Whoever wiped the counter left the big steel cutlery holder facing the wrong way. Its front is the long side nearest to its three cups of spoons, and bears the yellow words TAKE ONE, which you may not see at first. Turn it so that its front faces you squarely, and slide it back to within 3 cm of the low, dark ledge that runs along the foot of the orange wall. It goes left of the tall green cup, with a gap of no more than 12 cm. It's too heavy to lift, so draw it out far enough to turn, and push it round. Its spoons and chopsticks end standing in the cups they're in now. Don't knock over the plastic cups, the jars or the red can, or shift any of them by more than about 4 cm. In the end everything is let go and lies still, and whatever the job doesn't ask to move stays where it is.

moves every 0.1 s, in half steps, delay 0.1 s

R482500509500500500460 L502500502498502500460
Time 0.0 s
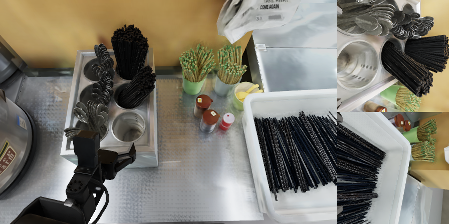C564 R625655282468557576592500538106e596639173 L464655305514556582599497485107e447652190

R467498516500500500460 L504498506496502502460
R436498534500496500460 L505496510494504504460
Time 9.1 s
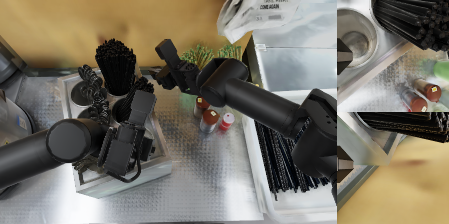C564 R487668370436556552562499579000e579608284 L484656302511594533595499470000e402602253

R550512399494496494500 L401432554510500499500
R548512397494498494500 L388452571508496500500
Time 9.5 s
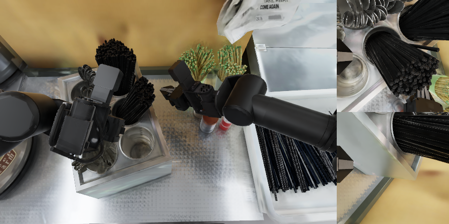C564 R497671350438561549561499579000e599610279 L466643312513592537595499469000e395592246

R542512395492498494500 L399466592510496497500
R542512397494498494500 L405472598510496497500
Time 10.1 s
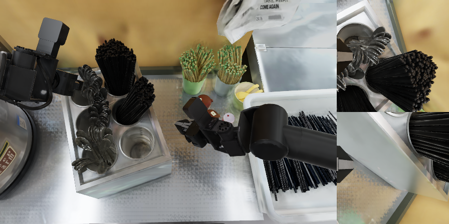C564 R510675320442569543560499580000e617613267 L437637341514588546595500470000e397589250

R530516390494500492500 L430508606508498498500
R518516387491498490500 L438530604508500496500
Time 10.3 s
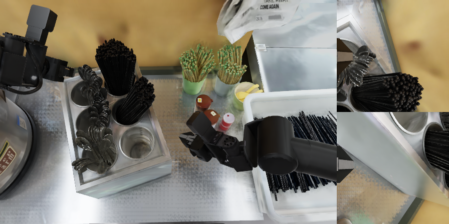C564 R513676310444572542559499580000e621615262 L429637352515586549595500470000e400589255

R507516385491498490500 L442546603508498498500
R486516389492498492500 L451574591506498500500
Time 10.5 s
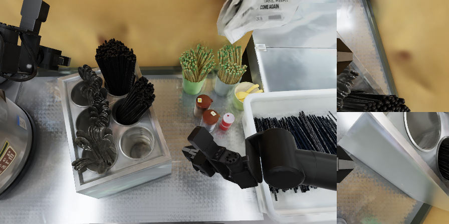C564 R515677299447575540559499580000e623616259 L423640363516584552595500470000e403590259

R468520392492496492500e473552484 L463588582506500498500
R447516417494496494500e452560495 L475598558
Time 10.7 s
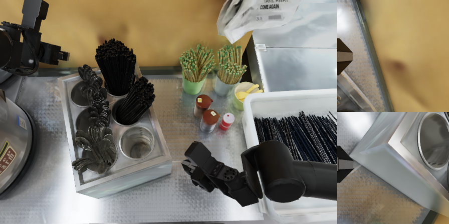C564 R514679289450577538559498581000e622619258 L419647373517582554595500470000e408591264

R435510442494498498500 L486598537
R449506479 L497574518
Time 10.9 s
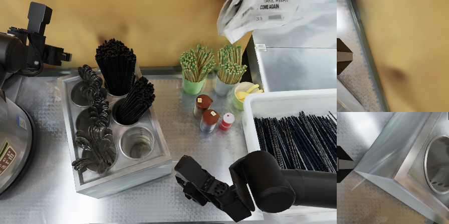C564 R508681281451579536558499581000e617624258 L416656379518582555595500470000e413594269

R466506498 L500554506
R486504507 L500526502
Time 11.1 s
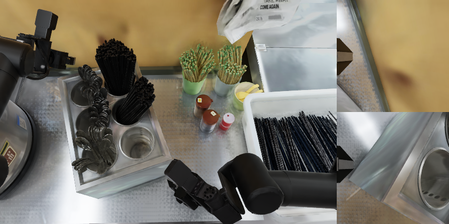C564 R503681279450579535558500582000e612627259 L416663380517582555595500470000e417596271

R494500502 L502512498
L502502500
